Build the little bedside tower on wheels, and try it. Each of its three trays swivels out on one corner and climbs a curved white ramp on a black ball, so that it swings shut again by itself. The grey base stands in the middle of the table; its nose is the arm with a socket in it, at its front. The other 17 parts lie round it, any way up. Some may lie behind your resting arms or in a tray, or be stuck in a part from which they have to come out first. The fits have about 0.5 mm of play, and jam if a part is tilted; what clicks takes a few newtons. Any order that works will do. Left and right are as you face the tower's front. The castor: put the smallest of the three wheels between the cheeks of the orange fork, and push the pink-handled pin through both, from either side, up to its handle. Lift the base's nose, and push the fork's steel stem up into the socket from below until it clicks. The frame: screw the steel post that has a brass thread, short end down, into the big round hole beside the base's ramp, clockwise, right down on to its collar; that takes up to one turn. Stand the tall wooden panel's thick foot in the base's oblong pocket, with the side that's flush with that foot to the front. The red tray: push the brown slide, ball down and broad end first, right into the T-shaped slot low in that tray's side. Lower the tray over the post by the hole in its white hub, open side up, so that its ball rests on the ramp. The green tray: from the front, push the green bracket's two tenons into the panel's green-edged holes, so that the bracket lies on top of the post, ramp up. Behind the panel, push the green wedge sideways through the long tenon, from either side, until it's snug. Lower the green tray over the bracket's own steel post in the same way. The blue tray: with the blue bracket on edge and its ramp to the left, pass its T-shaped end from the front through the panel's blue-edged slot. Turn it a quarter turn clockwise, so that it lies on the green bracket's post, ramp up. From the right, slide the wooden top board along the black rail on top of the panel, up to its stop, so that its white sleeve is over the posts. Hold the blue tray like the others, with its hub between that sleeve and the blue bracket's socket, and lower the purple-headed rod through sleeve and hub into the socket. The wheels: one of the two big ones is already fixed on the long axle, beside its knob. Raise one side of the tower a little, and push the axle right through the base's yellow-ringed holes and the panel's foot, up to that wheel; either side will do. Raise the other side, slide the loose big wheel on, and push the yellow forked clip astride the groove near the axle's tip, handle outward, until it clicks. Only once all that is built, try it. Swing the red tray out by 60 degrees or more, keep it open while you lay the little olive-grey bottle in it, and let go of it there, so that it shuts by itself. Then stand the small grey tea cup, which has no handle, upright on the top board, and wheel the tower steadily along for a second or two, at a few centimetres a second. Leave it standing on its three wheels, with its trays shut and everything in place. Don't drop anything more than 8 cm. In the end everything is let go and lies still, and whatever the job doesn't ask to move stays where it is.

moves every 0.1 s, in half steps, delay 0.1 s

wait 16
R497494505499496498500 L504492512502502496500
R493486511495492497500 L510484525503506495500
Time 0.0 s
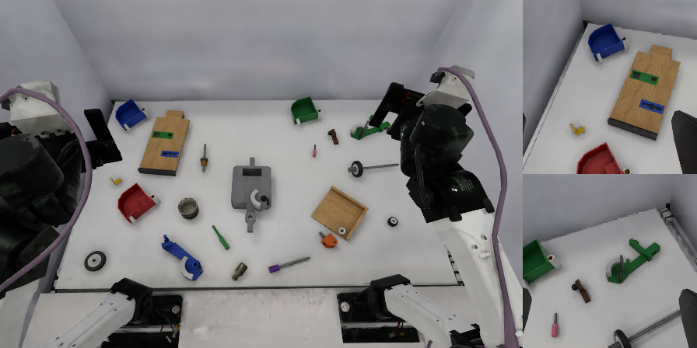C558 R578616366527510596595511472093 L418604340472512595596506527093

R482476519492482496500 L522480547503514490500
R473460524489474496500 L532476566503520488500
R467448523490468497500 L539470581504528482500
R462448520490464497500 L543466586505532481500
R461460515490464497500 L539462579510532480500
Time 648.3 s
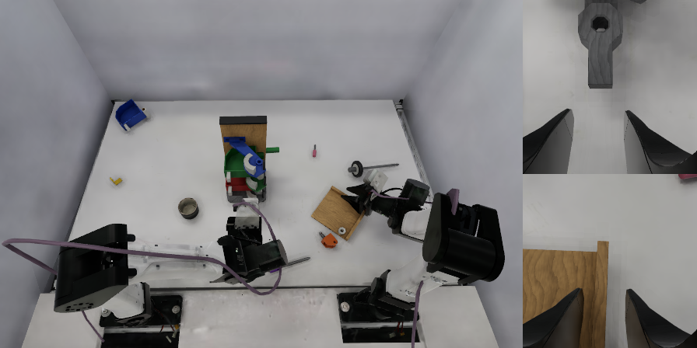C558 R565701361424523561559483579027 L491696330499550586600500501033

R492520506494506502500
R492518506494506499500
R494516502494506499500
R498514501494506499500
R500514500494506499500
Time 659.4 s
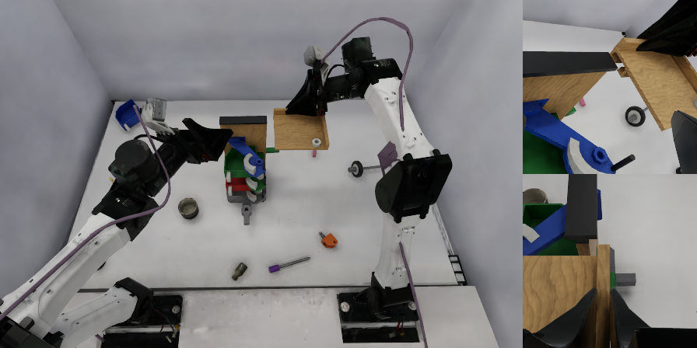C558 R517640387403525500500500600008 L476630363553496585569443455092

R500494497 L509484493506508498500
R500494497 L509486493506508498500
R500494497 L509486493506506498500
R500494497 L508486494506506498500
R500494497 L508486494504506499500
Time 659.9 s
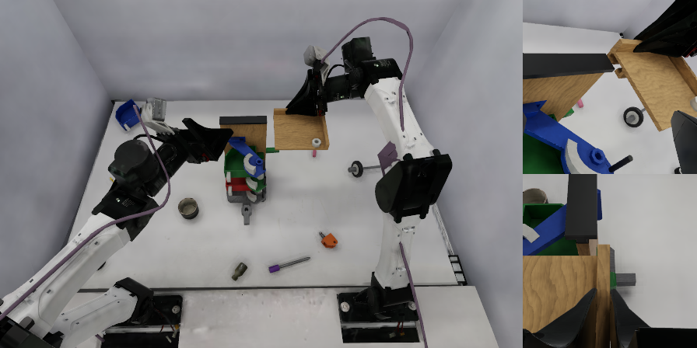C558 R517640387403525500500500600008 L476630363553496585568443454092

R502494499 L508488494504506499500
L508488494504506499500
L508488494504506499500
L508488494504506499500
R496502501 L508488494504506499500
R490500500500498500494 L508488494504506499500
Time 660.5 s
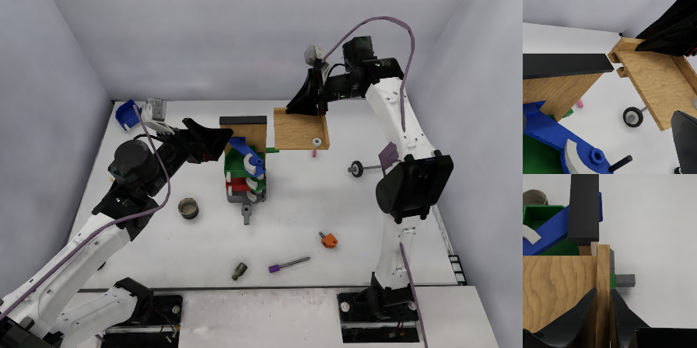C558 R517639387403525500500499600008 L476630363554495584568443454092

R486500501 L506488495504504499500
R484500502500496500494 L505490496
R484502505 L503490498
R485504507 L503490498
R487520510494498499494 L503492498
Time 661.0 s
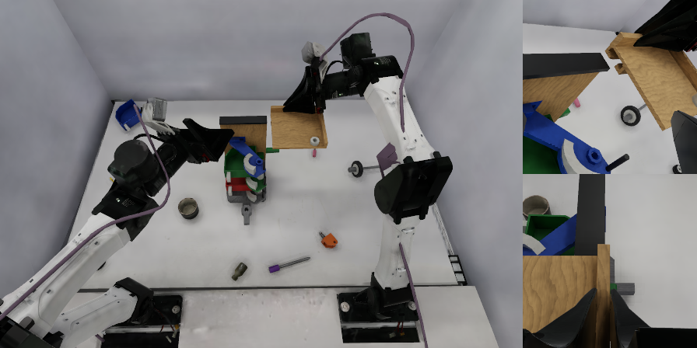C558 R514636386403524499498497600008 L477629362555495584567444452092

R491524512493500501494 L503492498
R496524514 L503492498
R497524515 L503492498
R498526514 L503492498
R498528514 L503492498
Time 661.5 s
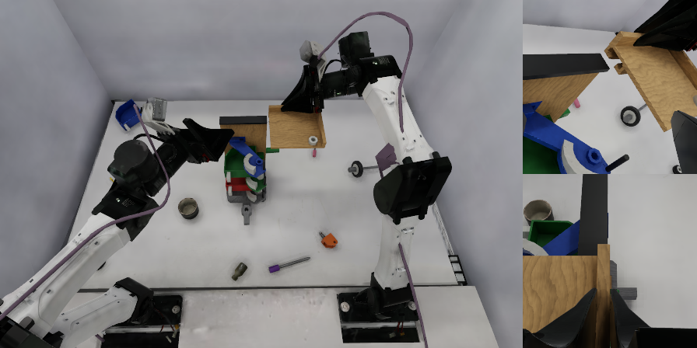C558 R513635385403524498498498600008 L477629362555495584567444452092

R498528514 L503494498
R500528513 L503494498
R500528513 L502494499
R500528513 L502496499
R500528513 L502496499
R500528513 L502496499
R500528513 L502496499
R498528514 L502496499
R500528513 L502496499
R500526513 L502496499
R500526513 L502496499
R499526511 L502496499
R499526511 L502496499
R500534516 L502496499
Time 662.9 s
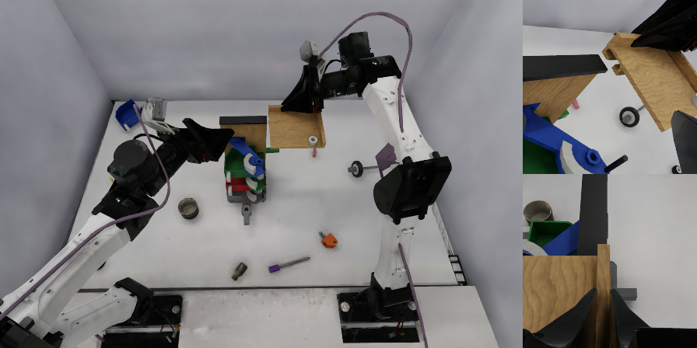C558 R513635385403524498498498600008 L477629362555494583567444452092

R499538518 L500496500
R499540518 L498496501
R499536518 L498496501
R500530516 L500496500
R500516510
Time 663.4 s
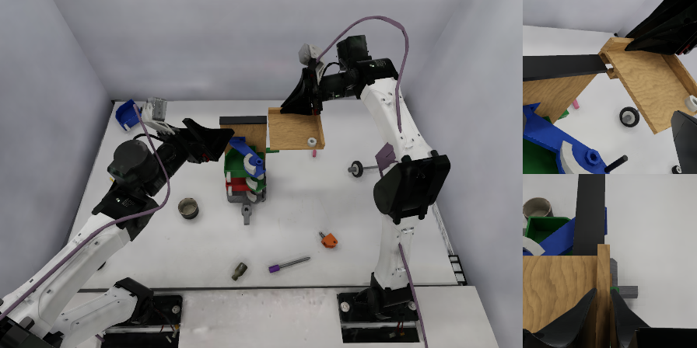C558 R513638386403524498498499600008 L477629362555494583567444452092

R499506506
R501506504 L500496500
R501508504 L498496501
R499508506 L498496501
R501508504
R499508506 L500496500
R499508506
R499508506 L500496500
R499508506
R499508506
R501506504
R499508506
R499508506
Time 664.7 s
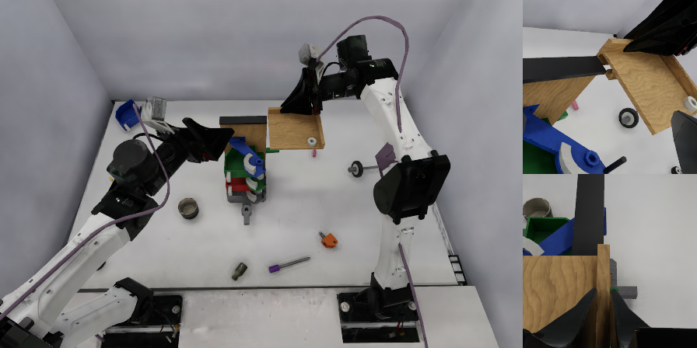C558 R513638386403524498498499600008 L477628362555494583567444451092

R499508506
R499508506
R499508506
R499508506
R501510504
R501512504
R501512504
R501512504
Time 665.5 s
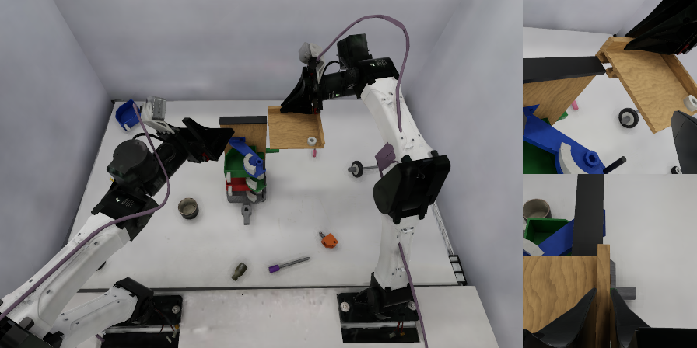C558 R513637386403523498498498600008 L477628362555494583567444451092

R501512504
R501510504
R501510504
R501510504
R501512504
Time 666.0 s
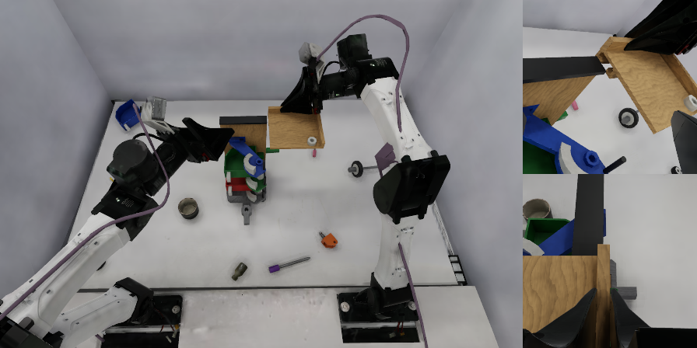C558 R513637386403524498498498600008 L477628362555494583567444451092

R501512504
R501510504
R501510504
R501510504
R501508504
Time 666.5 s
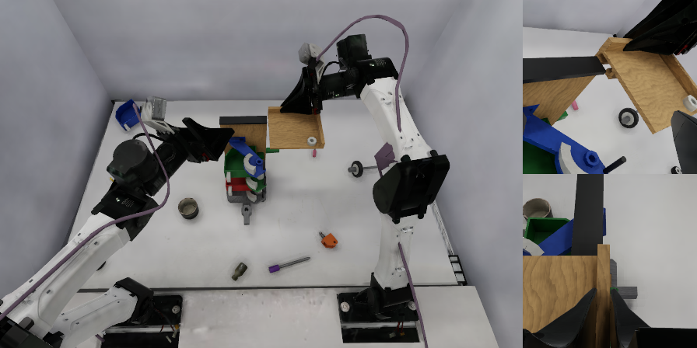C558 R513638386403524498498499600008 L477628362555494583567444451092

R501508504
R501508504
R500508503
R501506502
R501506502
R501506502
R500508503
R498510504
R498510504
R498510504
R498510504
R498510504
R498510504
R500510503
R500510503
R500510503
R500506503
R500506503
R500506503
R500506503
R498506501
R500504500
R500504500
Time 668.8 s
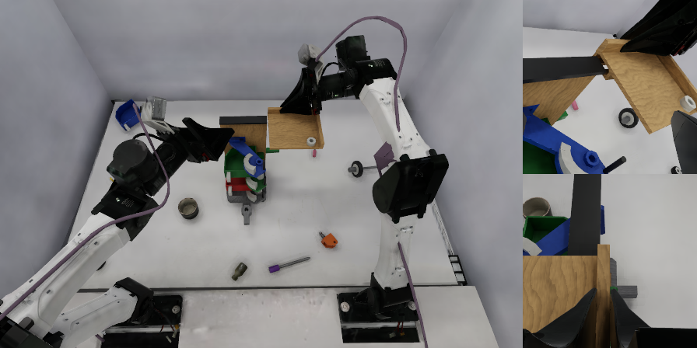C558 R513639387403524498498500600008 L477628362555494583567444451092

R500504500
R500504500
R500504500
R500504500
R500504500
R500504500
hold
hold
hold
hold
hold
hold
hold
R500496500
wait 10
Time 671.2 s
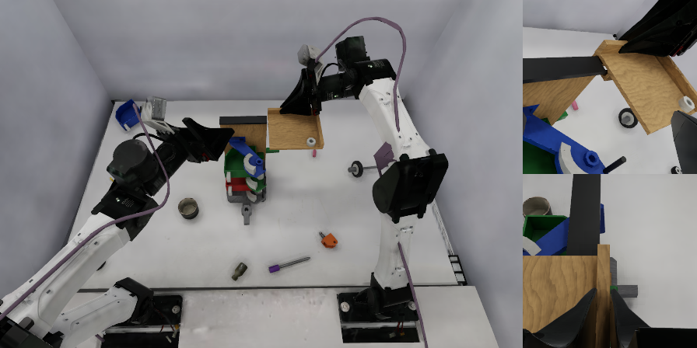C558 R513639387403524498498500600008 L477628362555494583567444451092

hold
hold
hold
hold
R494502499
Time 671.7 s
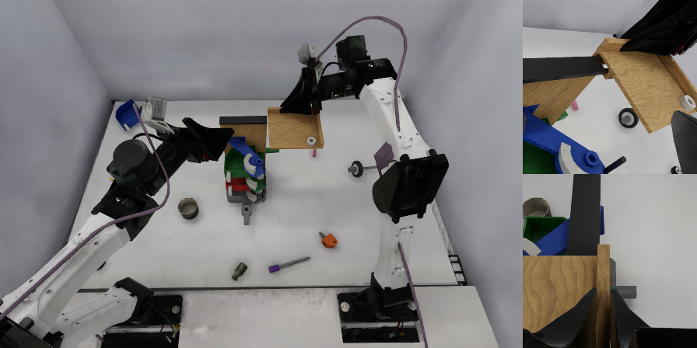C558 R513638387403524498498499600008 L477628362555494583567444451092

R492500499
R487500500
R484498502
R485498504
R487498503
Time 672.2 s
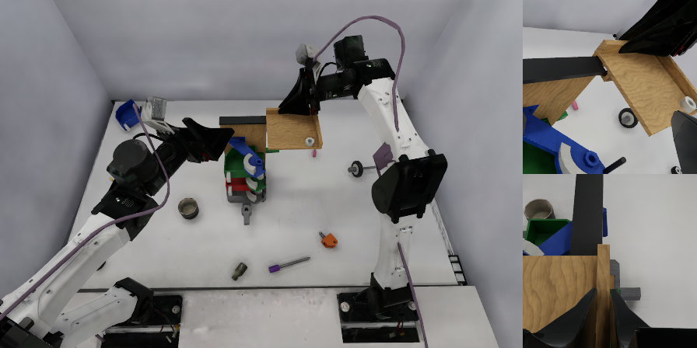C558 R511639386403524497497501600008 L477628362555494583567444451092

R492500503
R497500502
R498500504
hold
hold
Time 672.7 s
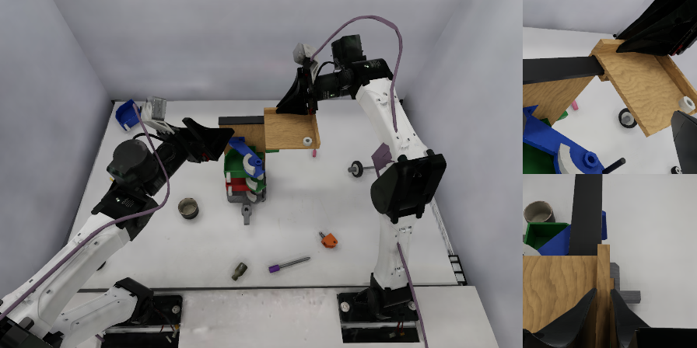C558 R510638386403524497497501600008 L477628362555494583567444451092

hold
hold
hold
hold
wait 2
R502498496
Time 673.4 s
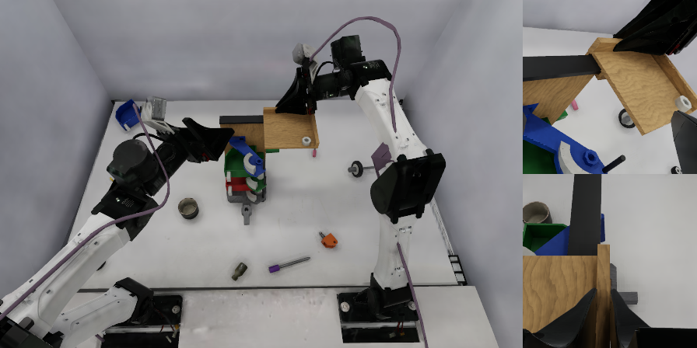C558 R510639387403524498498500600008 L477628362555494583567444451092

R502498496
R502498496
R502498496
R502498496
R496500498
R488502501497502500494
R483500501498502497494
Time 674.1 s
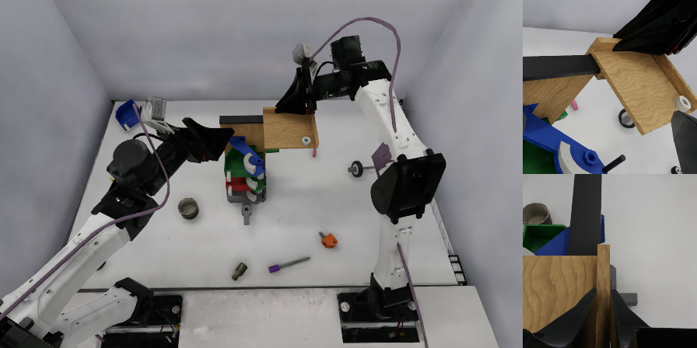C558 R510639387403523498498500600008 L477628362555494583567444451092

R479500499
R476500499501500494494
R480500500
R481500502
R482500504
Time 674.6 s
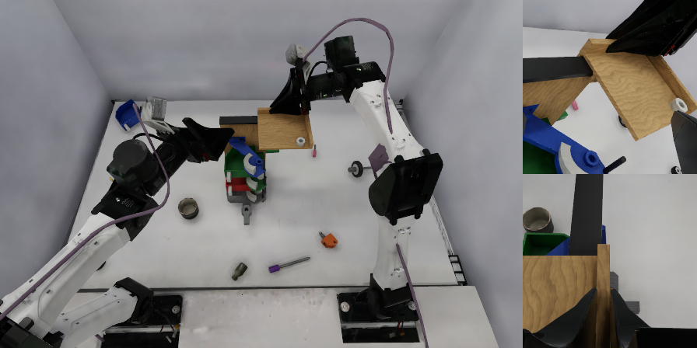C558 R506639387403523497497500600008 L477628362555494583567444451092

R482500506
R481500505
R487500506
R492500506
R498502507
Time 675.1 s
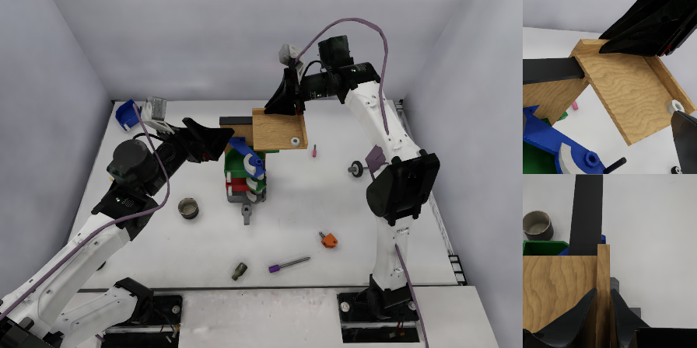C558 R503639386403525497497500600008 L477628362555494583567444451092

R501502507
R501502507
R501502507
R501502507
R501502507
R501502507
R501502507
R501502507
R501502507
R499500506
R501500504
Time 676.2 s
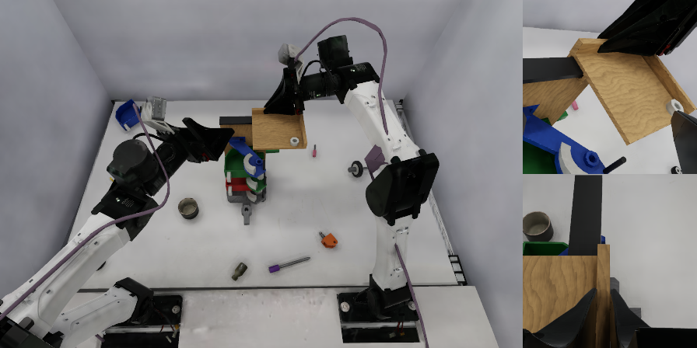C558 R503639387403525497497501600008 L477628362555494583567444451092

hold
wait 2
R491500502
R483502501498502501494
R474502500
R469502499502500499494
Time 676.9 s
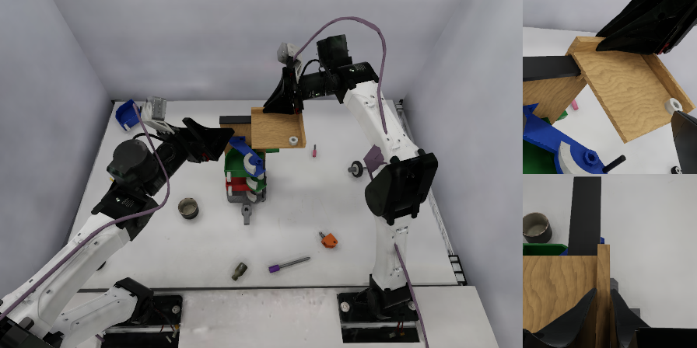C558 R502639387403525498498501600008 L477628362555494583567444451092

R469502496
R469502496504498499494
R479502499
R480502500
R481502502
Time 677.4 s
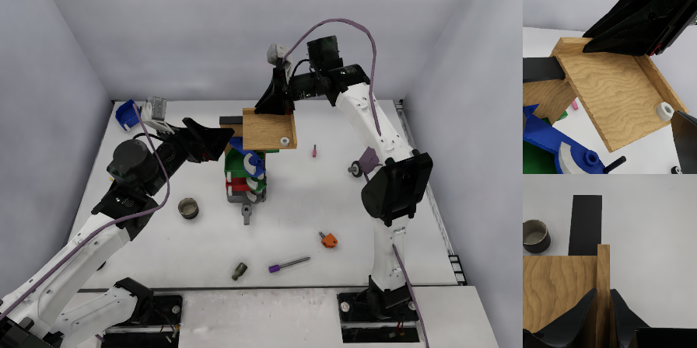C558 R497639387403525497497500600008 L477628362555494583567444451092

R481502502500500503494
R478502502
R477502503
R476504501500500500494
R482502499
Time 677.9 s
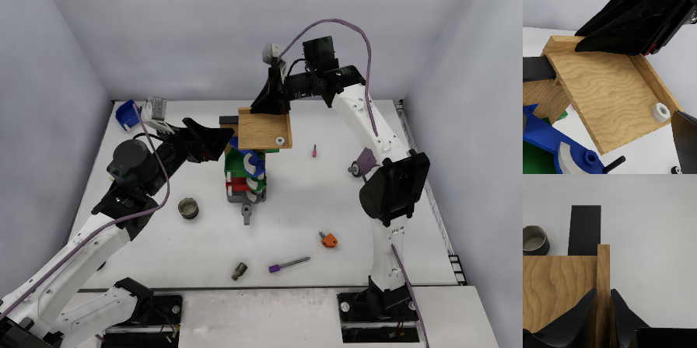C558 R494639387403525498498501600008 L477628362555494583567444451092

R487502500
R493502501
R496502501
R496502501
R496502501
R496502501
R496502501
hold
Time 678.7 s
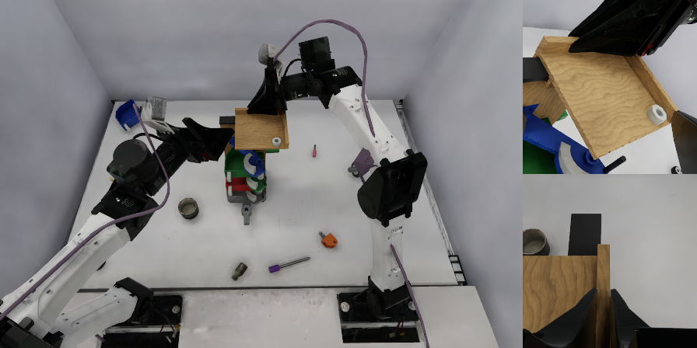C558 R492639387403525497497500600008 L477628362555494583567444451092

hold
hold
hold
R494502502498502501494
R484500502
R477502500
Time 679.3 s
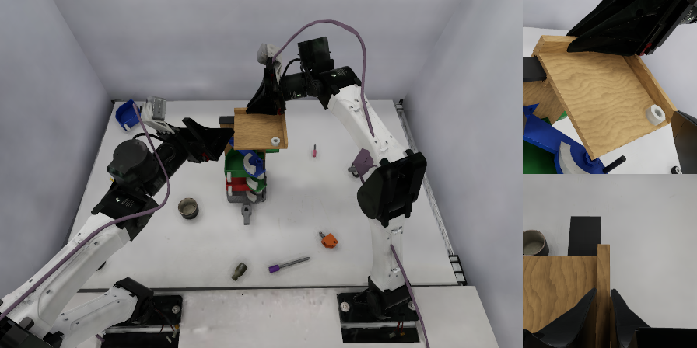C558 R491639387403525498498500600008 L477628362555494583567444451092

R472502500499500498494
R473502498502500499494
R473500498
R483500498
R484500500
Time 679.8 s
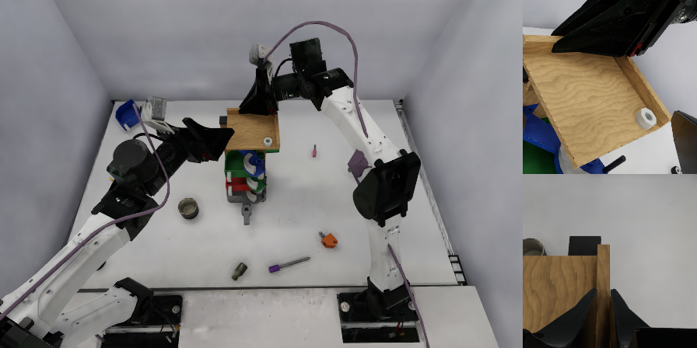C558 R486639386403525498497500600008 L477628362555494583567444451092

R483500501
R484500502
R481500502
R481500502
R484500502
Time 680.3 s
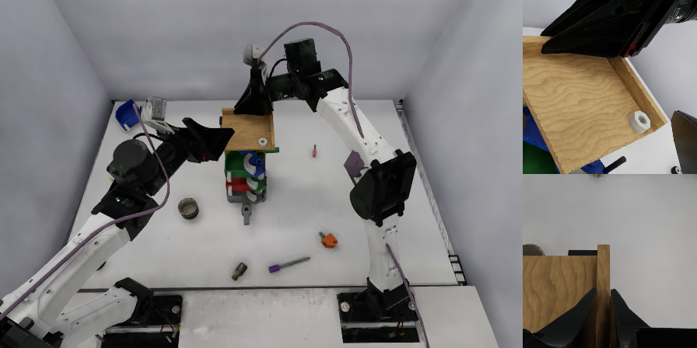C558 R483639386403525497497500600008 L477628362555494583567444451092

R488500501
R494500502
R497500502
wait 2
R500500503500502500518
R498500501500502500518
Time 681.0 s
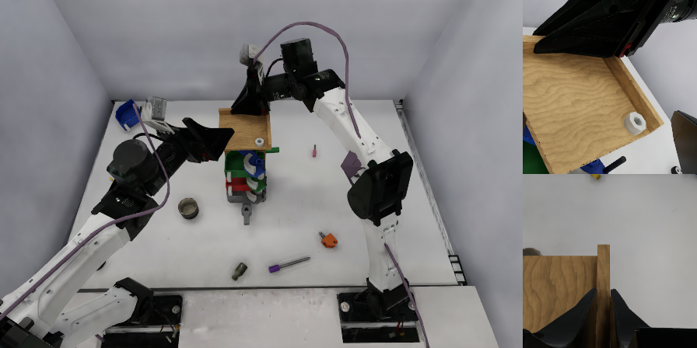C558 R482639386403525498497500600008 L477628362555494583567444451092

R498500501500502500516
hold
hold
R503504500
R503504500
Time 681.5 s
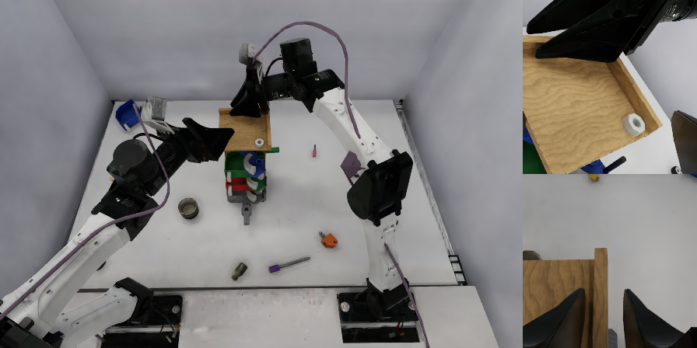C558 R481638387403524498498500600024 L477628362555494583567444451092

R503504500
R502504499
R503504500
R502504499
R503504500
R503504500
R502504499
R502504499
R502504499
R502504499
R502504499
R502504499
R502504499
R532500492496498498500 L493506511497496500482
R560498486493496498500 L485512520496492501482
R559498484493496498500 L486512518496492501487
R570476475497496500505 L470520539493484501500
R575460466499498498505 L455526556490478503500
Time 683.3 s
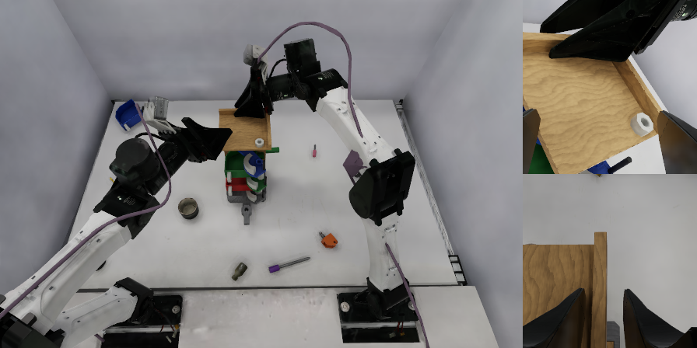C558 R485639387403525497498502600025 L477630364555496584568444453075

R563458463 L457524555491478502500
R538442442504496499517 L449524558491474502481
R512428424507496499517 L445520556491474502481
R497416408510496500512 L434524565491468502487
R495426420510498500500 L442518556491472502500
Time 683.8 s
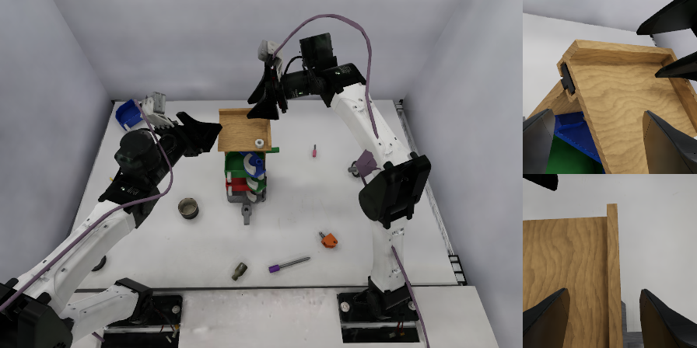C558 R492634383404527499499501600045 L470637373545504589574443465056

R496436421508500497500 L441524551491472502482
R504452431503504495500 L436524551491472502482
R507460431501506494500 L425528559491468502487
R507472441498506494500 L436522548493474501500
R503478439499506493500 L436524545491474502490
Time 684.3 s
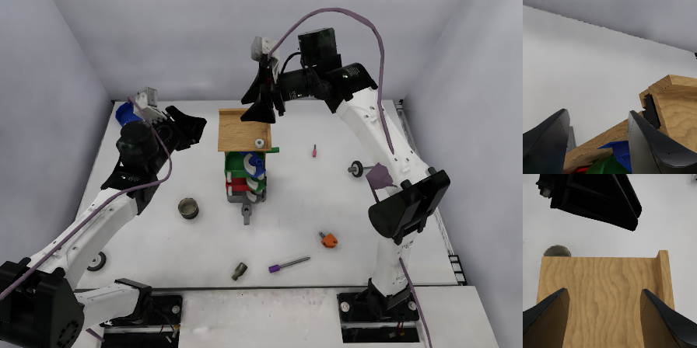C558 R489624371404527499498495600045 L460645383531512594580443481038

R499488440500506490500 L432520543493472501490
R494502434499506486500 L422526549491468502493
R496502447500506487500 L434522539493474501500
R498520448499506483500 L430528537490474500500
R500538452498506478500 L426526535490472500500
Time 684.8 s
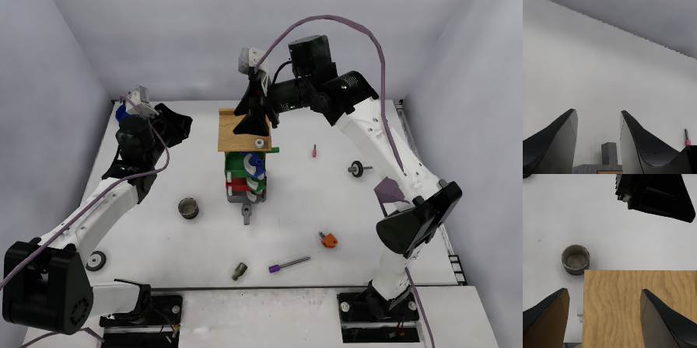C558 R485623361405532501498493600045 L450652390518519596583444496028

R497558444496506472500 L414532540490468500500
R498544453498504478500 L430526530493474501500
R506546452500504477500 L427530527491474502500
R511544453503504475500 L424528527491472502500
R514554443503504472500 L412534531491468502500
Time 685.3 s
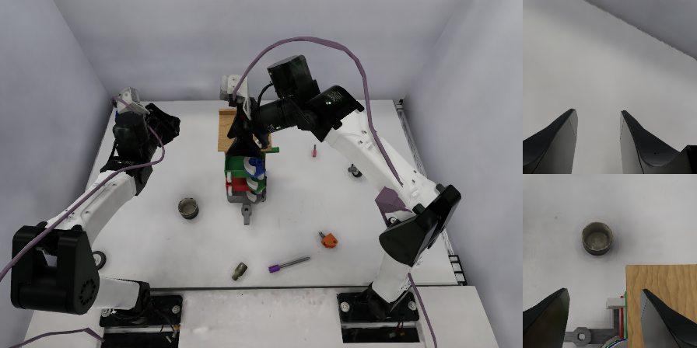C558 R482633352411545500499497600045 L439659396505526596583445510028

R512538450505502478500 L426528525491474502500
R522544450506500475500 L426532523491474502500
R530546451507500474500 L423530522492474503500
R535558442508498468500 L414534527491472505500
R532546447506496472500 L425528521491476505500
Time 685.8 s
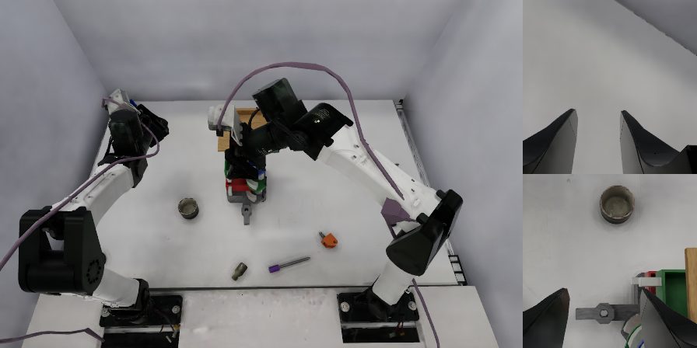C558 R482644343419558500499497600045 L427667400493534594582448525028

R532546450506496472500 L427528527491478507500
R534552456506496469500 L428528531491478512500
R539568446506496465500 L419538539490476513500
R532552454505494473500 L430534527490480513500
R535552457503494472500 L430538527490482516500
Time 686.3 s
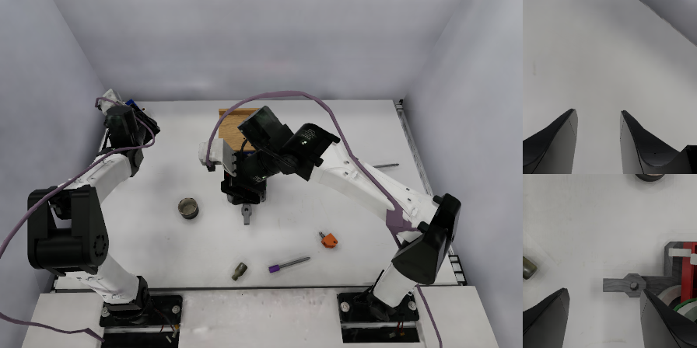C558 R484656332431572498495498600045 L416675406481540590580453538028

R536552462503494472500 L430534530489484519500
R538564455504494466500 L420540540489482521500
R533552458502492473500 L431534529491484517500
R539552462503492472500 L429540523488484517500
R543552464504492469500 L429538523489484519500
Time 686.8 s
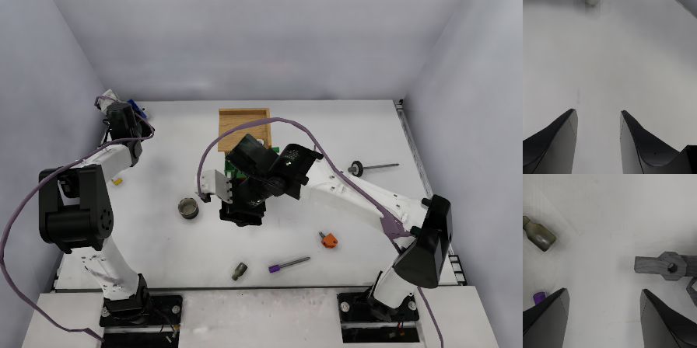C558 R486667324443582496490499600045 L407685412472545585580462546028

R548566457503492465500 L420544530488482520500
R541552462502492470500 L431540519488484517500
R548554464502490468500 L430546515488486517500
R552556466504490466500 L427544517488486517500
R559566459503488459500 L420548525486486518500
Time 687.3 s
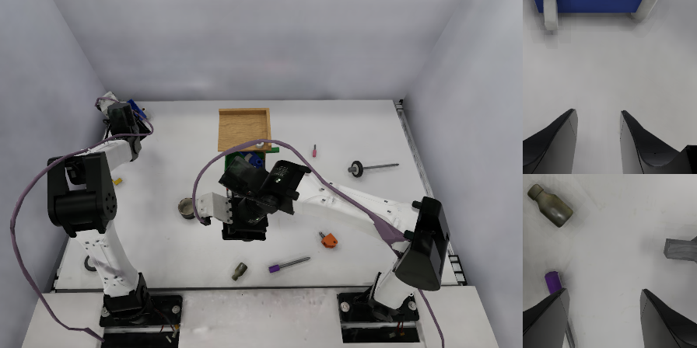C558 R491676318456590495486499599045 L398694417465549580580472553028

R568574451504484453500 L424548532490486516500
R574574455507484451500 L434542532491490512500
R573566463505486455500 L448526528495492509500
R572562469507486457500 L461510515498494507500
R568554477507488461500 L471500502498494507500
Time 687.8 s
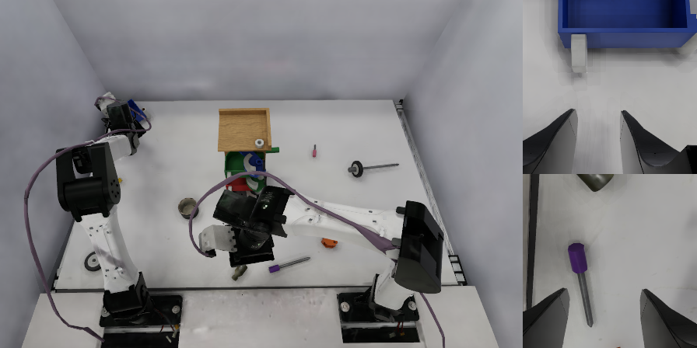C558 R498686310475597495478499598045 L389703424459551576579479557028

R564550480507488464500 L476496496498494504500
R558544483505488468500 L478496495498494504500
R545538490503492475500 L478496495498494504500
R539534495502494480500 L478496495498494504500
R532532498500496484500 L478496495498494504500
